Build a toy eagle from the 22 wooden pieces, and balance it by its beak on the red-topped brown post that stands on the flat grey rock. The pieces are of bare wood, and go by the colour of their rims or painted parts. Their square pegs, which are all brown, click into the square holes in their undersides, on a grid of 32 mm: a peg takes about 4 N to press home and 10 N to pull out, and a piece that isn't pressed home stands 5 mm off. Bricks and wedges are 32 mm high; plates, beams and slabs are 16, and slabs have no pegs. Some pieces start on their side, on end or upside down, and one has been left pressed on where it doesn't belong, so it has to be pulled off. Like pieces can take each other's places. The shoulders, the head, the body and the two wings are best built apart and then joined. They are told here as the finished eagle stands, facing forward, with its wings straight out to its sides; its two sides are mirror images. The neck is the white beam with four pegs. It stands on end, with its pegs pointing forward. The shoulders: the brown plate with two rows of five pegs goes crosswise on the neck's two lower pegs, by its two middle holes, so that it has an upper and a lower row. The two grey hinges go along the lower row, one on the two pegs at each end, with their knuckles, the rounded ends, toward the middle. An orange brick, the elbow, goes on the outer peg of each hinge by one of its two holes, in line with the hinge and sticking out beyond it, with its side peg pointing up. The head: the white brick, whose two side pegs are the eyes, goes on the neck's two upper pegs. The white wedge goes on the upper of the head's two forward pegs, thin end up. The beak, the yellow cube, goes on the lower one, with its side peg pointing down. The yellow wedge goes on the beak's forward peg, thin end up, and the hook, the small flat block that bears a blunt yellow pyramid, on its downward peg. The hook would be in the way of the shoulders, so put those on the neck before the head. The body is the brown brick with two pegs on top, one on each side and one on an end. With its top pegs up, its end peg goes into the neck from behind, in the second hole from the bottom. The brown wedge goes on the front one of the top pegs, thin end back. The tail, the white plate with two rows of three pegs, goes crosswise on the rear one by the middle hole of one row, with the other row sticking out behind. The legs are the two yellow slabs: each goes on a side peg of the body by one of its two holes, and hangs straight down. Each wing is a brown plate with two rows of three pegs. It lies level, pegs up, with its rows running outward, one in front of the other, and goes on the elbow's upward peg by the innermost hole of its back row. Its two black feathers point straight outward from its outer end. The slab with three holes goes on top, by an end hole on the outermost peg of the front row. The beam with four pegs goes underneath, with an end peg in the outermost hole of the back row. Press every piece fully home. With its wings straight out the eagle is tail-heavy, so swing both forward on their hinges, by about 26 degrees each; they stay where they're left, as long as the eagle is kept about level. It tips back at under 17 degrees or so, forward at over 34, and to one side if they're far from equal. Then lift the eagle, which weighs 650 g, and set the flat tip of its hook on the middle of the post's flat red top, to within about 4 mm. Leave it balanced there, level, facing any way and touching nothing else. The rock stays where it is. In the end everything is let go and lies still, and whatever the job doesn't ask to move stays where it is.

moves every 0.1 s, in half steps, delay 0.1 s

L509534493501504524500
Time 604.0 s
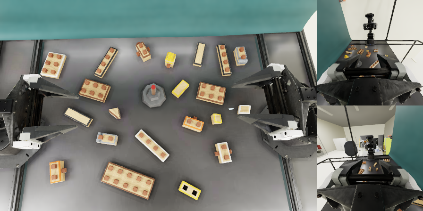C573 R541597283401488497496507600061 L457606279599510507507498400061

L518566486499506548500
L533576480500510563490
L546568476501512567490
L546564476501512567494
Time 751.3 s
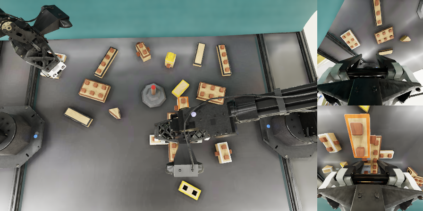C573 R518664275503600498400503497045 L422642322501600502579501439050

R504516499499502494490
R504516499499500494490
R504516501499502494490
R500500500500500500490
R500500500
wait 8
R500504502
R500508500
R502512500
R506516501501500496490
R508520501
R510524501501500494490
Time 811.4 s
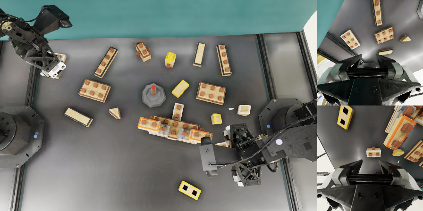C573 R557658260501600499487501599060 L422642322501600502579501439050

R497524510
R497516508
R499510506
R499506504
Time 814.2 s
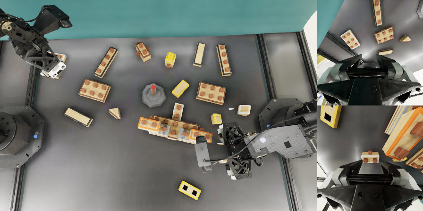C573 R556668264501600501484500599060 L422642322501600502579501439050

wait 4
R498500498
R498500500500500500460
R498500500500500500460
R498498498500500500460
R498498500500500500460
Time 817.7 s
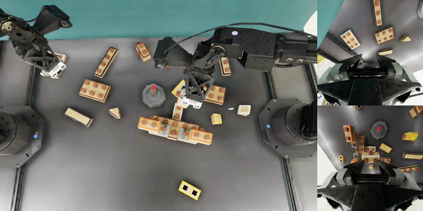C573 R523644302483598488523516596045 L422642322501600502579501439050

R497556490
R498542488
R498528486
R498522484
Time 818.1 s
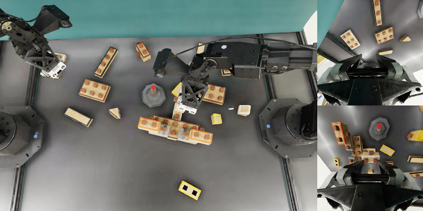C573 R522653302482598488524517596045 L422642322501600502579501439050

R498514488
R498508488
R499500492
R499498492
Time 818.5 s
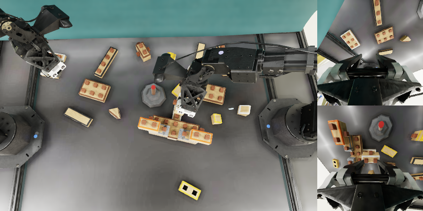C573 R522656301482598488524516596045 L422642322501600502579501439050

R499494494
R499496492
R499492494
R499494494
R501496492
R501496494
R499494492
R499492496
R499494496
R501496494
R499494494
R499494494
R499494492
R497494494
R499494494
R499494494
R499494494
R499494494
R499496494
R499494494
R499494494
R499494494
R499494492
R499498492499498504490
R500506488499496504490
R500508486499494504490
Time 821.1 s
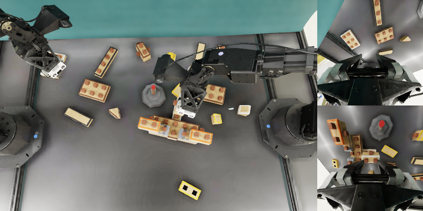C573 R522657300482598487523517596045 L422642322501600502579501439050

R498508486500494502490
R499506490
R499504490
R499504492
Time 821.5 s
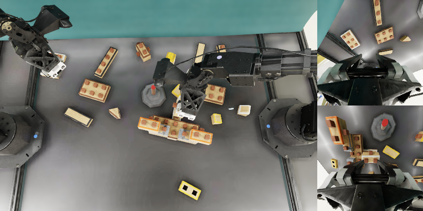C573 R522659299482598487521516596045 L422642322501600502579501439050

R503504492
R501502492
R499502494
R499502492
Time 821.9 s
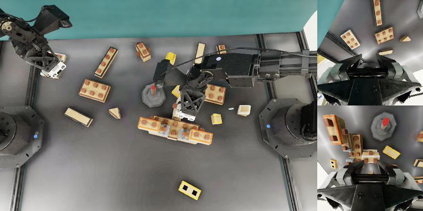C573 R522660299482598487521516596045 L422642322501600502579501439050

R499502492
R501502494
R499500494
R499500494
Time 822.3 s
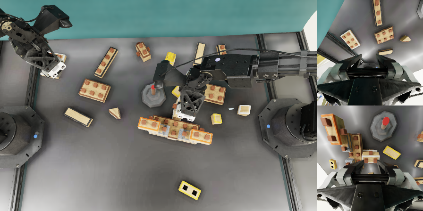C573 R522661299482598487521516596045 L422642322501600502579501439050

R500500500500500500490
R500500500
R500496498
R500496498
R498492498
R500492498
R500490498
R498490498
R496490497
R494490497
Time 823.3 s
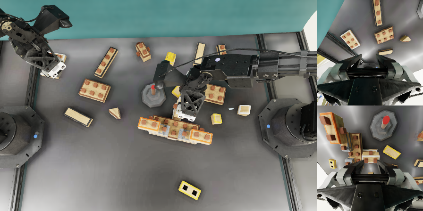C573 R523661299483598487521516596045 L422642322501600502579501439050

R493490489499500506490
R493496479497498508490
R493500477497498506490
R492496473497498506490
R495498475
R495498479
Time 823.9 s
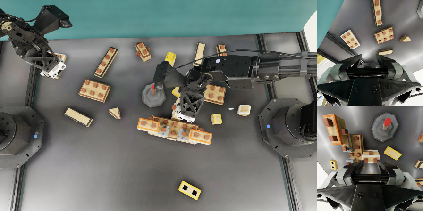C573 R521661298481597487521517596045 L422642322501600502579501439050

R494496485
R491494489
R489494490
R487494492
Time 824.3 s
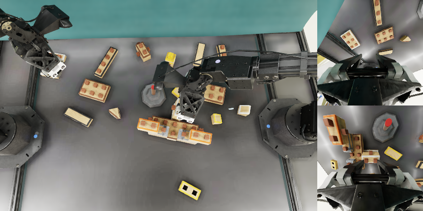C573 R521661298481597487521517596045 L422642322501600502579501439050

R489494490
R487492488502498502490
R489492488505498497490
R488492486507498493490
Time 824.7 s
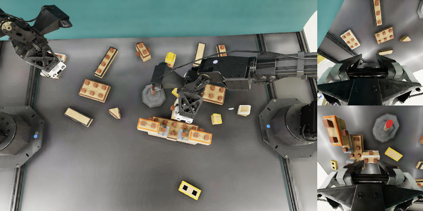C573 R521661298483598488521516596045 L422642322501600502579501439050

R488492486507498491490
R488492486510496489490
R486492486510496489490
R487494488510498487490
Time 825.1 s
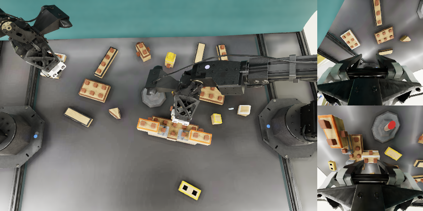C573 R520662297491599493521508597045 L422642322501600502579501439050

R487498488510498489490
R487498488508498489490
R491498491505498493490
R493496493505498495490
